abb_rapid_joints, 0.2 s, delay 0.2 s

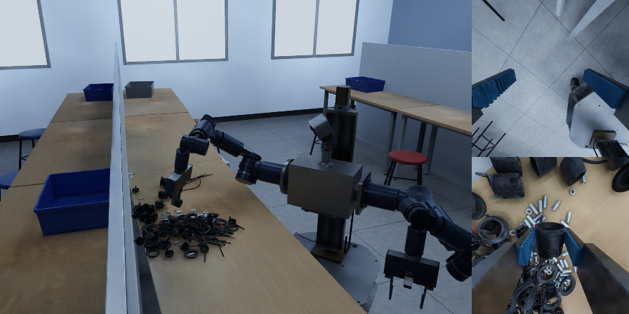R joints 41 57 132 70 116 -92 -80, 473 -552 88, -5 -26 -96, -98 -17 10, 36. L joints -151 -50 138 -118 -72 118 -64, 469 436 -39, 11 2 -99, 2 -100 -2, 92. Torso joints 227. Base. Head -58 32. Camera 1686 485 871, -81 -48 -34, -51 86 0
T_ROB_R: MoveAbsJ [41.1,57.2,132.2,69.8,116.2,-91.9,-79.7], vmax, fine, tool0;
T_ROB_R: g_MoveTo 36.5;
T_ROB_L: MoveAbsJ [-150.8,-50.1,137.9,-117.6,-71.9,117.6,-64.2], vmax, fine, tool0;
T_ROB_L: g_MoveTo 91.6;
Set_torso [227.1];
Set_base [0.0,0.0,0.0];
Set_head [-57.8,31.9];

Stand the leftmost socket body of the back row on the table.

T_ROB_R: MoveAbsJ [43.0,61.0,129.0,75.3,116.1,-92.1,-70.7], vmax, fine, tool0;
T_ROB_R: g_MoveTo 25.1;
